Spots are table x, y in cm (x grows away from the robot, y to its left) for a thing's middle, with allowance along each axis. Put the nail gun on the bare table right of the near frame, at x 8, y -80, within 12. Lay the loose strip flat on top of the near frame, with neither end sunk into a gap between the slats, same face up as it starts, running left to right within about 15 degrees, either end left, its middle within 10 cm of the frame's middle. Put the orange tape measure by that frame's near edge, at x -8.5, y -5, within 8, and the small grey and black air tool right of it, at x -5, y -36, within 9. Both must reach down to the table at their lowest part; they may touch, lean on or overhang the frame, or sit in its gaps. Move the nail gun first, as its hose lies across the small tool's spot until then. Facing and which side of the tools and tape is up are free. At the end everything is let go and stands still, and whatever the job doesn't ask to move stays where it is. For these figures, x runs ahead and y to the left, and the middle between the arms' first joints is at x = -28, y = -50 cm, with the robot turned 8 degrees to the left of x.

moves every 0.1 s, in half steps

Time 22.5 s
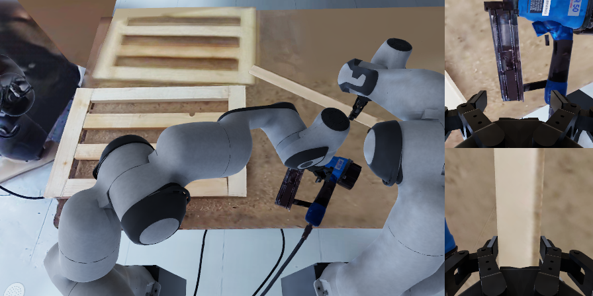C562 R616731407499600500550501587053e588615305 L556724339501600500587499450085e455620290

R359466472499470498490 L288460462
R350466472501468497490 L295458462
R344468473501468497490 L299456465
R335470473501466497490 L302456466
R330474473501466497490 L305458469
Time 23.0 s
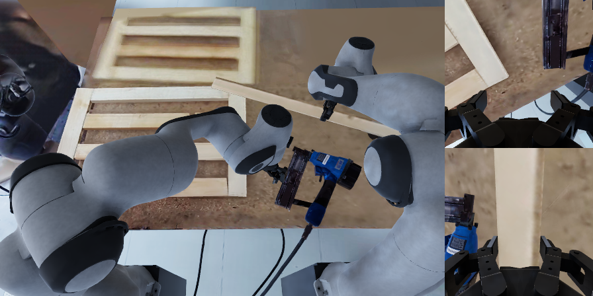C562 R589726403499600500534501594053e584611297 L524717336500600498587499450085e436605273

R326478474501468497490 L307460472
R326484474500470496490 L308460474
R327488475500474496490 L308462474
R330492476500476496490 L310462473
R330496481500478496490 L311462470
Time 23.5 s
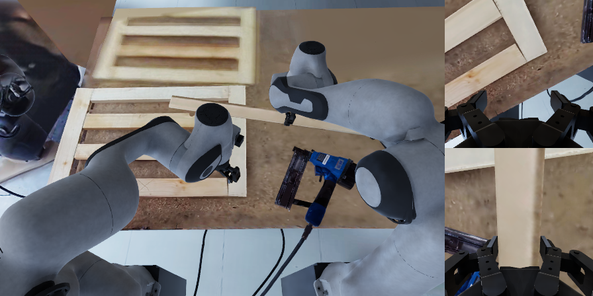C562 R549724397498600500514500599053e577610293 L485710334500600500587500450085e419601246

R330498490500480496490 L314462468
R328506495500482496490 L316464467
R325516501499484494490 L317466469
R324528504496488493490 L315468470
R321534508496490493490 L311468475
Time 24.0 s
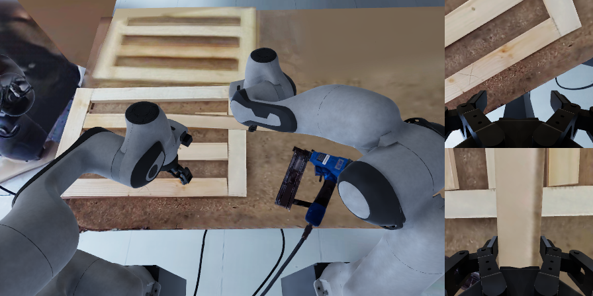C562 R515724390497600501504499600053e568613294 L451704331502600499587498451085e408607225

R320542510496494493490 L310470477
R319544511499494494490 L312470476
R319550511499496494490 L313470478
R319552511499496494490 L314472477
R319556511499498494490 L314472477
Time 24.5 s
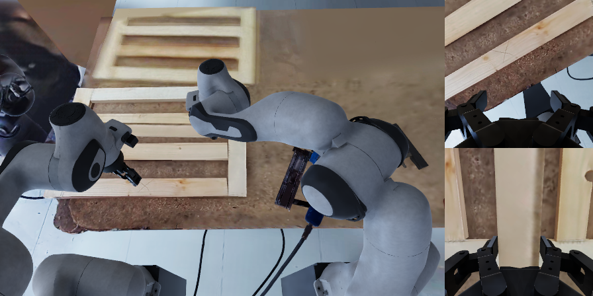C562 R481730386498600500501500600053e554624301 L416699328502600500587498451085e408614210

R317558512 L314472480
R315562513 L314470480
R313564514 L313466483
R345584518 L309462485
R377604524 L308462487496498505500
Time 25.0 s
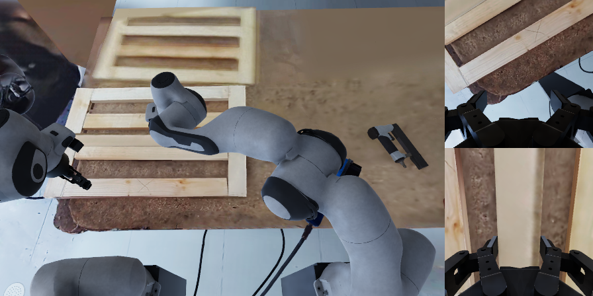C562 R451738382499600500500500600053e538643306 L385696325502600503587499450085e412616206

R428610531 L307466490493498504500
R468606535 L309470494489498506500
R493582535 L331476496488498504500
R502556530 L353480500487498505500
R502536526 L400488503487500505500
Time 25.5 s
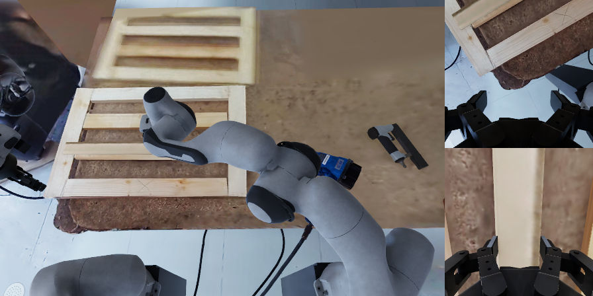C562 R441756383500600499500501600053e531663309 L354691322503600505587500451085e410612214

R500530522 L437492506488500506500
R501522520 L464496505489500506500
R501518520 L477496503491500505500
R503516519 L480494501494500505500
R501514520 L480492501494500505500
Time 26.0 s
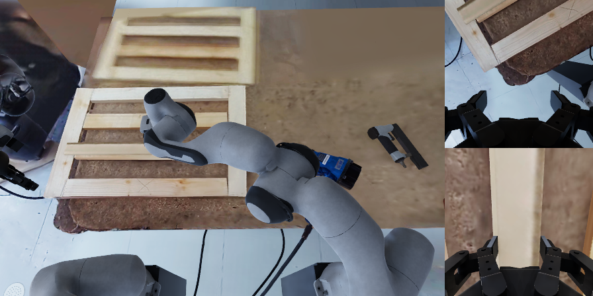C562 R441758384501600499500501600053e530664310 L350691322502600502587499451085e409609218

R503512519 L483492502494500505500
R503512519 L489494501495500503500
R502512517 L496498500
R501510511
R500504504
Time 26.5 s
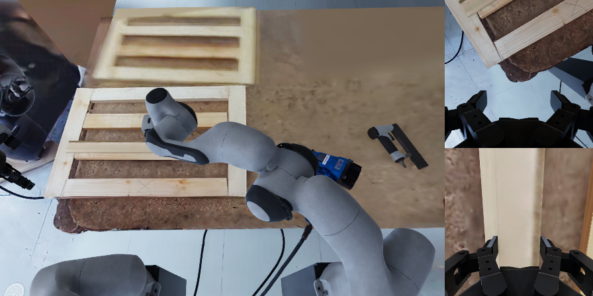C562 R442759386500600500500500600053e531667311 L347690323500600500587500451085e409608221

hold
R498496496
R499498494
R502498495
R503500496
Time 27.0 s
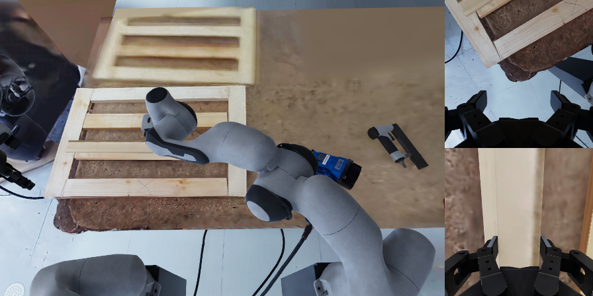C562 R441760386500600500501500600053e531668311 L347690323500600499587499451085e409608221

hold
hold
R502498499500500500519
R502498499500500500519
R502498499500500500519
R502500499500500500512
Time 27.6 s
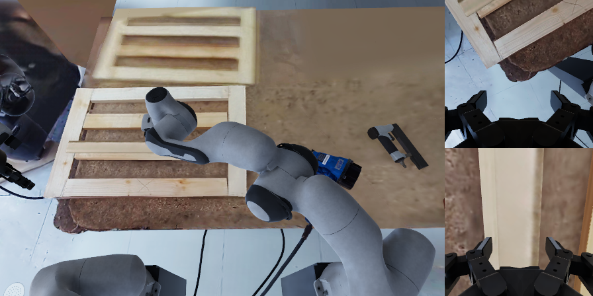C562 R441759386500600500501500600072e531668311 L347690323500600499587500451085e409608221

hold
R503502496
R503502496
R503502496
R504502498
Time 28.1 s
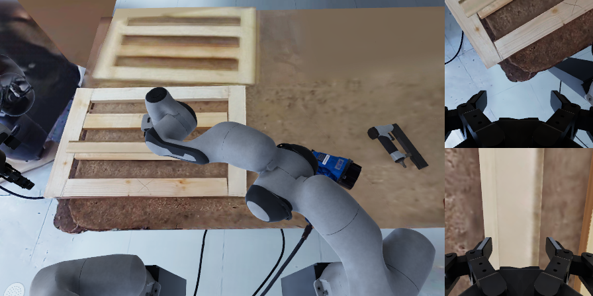C562 R441759386500600500501500600072e531668311 L348689322500600500587500451085e409608220

R504502498 L503504501
R504502498 L503504501
R504472498 L500504500
R503444501
R527408500500502500500
R554384499499506498500
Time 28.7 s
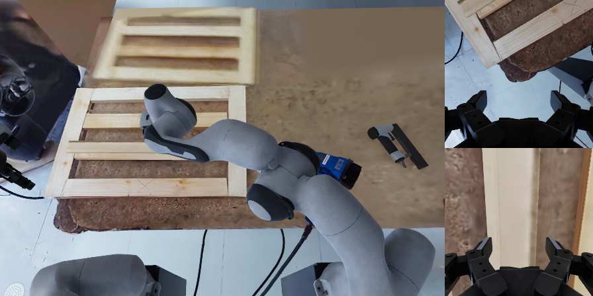C562 R441753387499600501501499600072e532663311 L348690322500600500587500451085e409608220

R608400495499514498500
R656424493496522497500
R690452489497526499500
R707470482496528500500
R708476475496528500500
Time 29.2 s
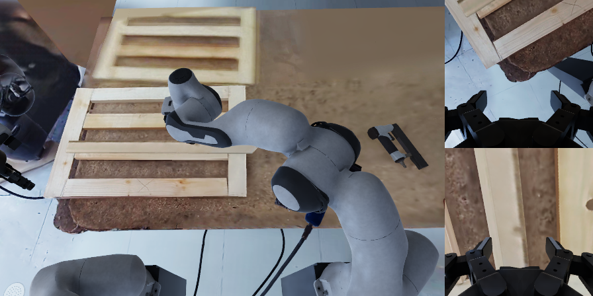C562 R468740389501600501513499599072e545637308 L348690322501600500587499451085e409608220

R699474471496528502500
R688472472497528504495
R680470474498528505495
R677472480499528507495
R674472484501528506500
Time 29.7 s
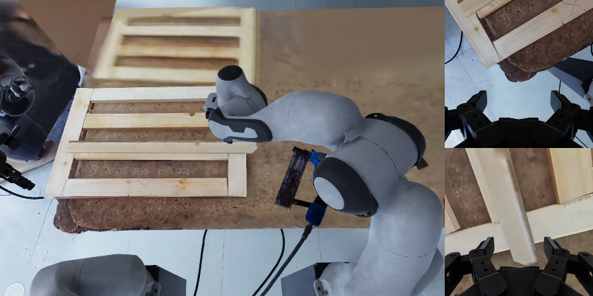C562 R504737387503600500530499595067e562619300 L348690322501600500587499451085e409608220

R672474489501528506500
R671476490501528506500
R670478493502526508500
R667480496502524508500
R668482498502524508500
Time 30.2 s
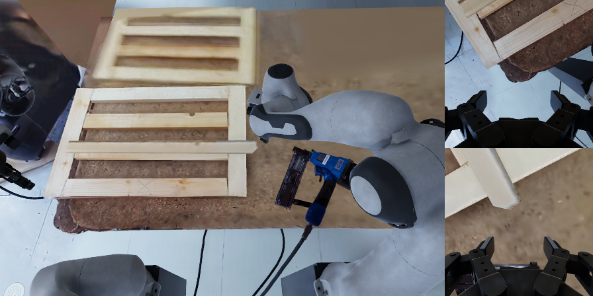C562 R536734386503600499546499589067e575610293 L348690322500600500587500451085e409608220

R666482499502524508500
R666484502502522508495
R665484504504522507495
R665486509504522507495
R663488510504524507500
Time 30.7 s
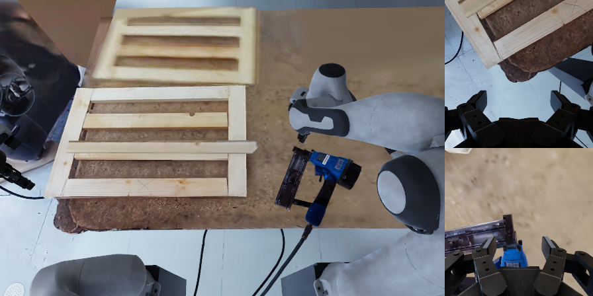C562 R574733384502600498562500578061e585606287 L348690323500600500587500451085e409608220

R664492511504524507500
R665494513505522504500
R667496517505522504500
R668500519505522504500
R669502520505522504500
